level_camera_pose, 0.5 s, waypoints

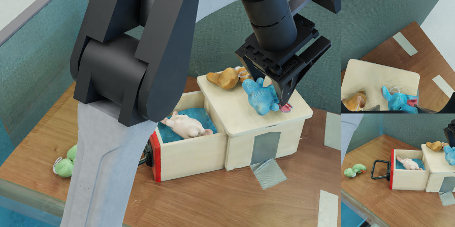R 159 514 593, 40 90 19, 53 -6 -85, 56. Camera 652, 0 69 72, 100 0 0
R540628398540590519553494415056

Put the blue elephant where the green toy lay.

R533621396541589519552494415053
